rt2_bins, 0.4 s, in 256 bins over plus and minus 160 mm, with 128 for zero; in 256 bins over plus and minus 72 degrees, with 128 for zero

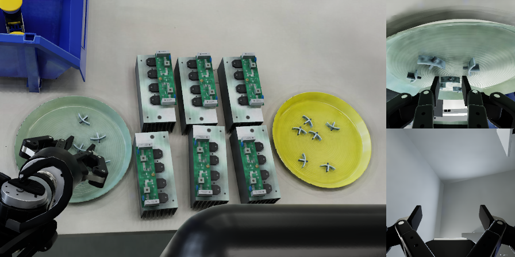R 593 -209 350, 81 54 24, 3 37 -93, 88. L 322 224 17, 61 -26 -75, 39 92 0, 35. Camera -4 201 850, 39 -18 -90, -6 -98 17

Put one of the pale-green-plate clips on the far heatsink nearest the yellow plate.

0 128 128 128 128 128 128 0 128 128 128 128 128 128 170
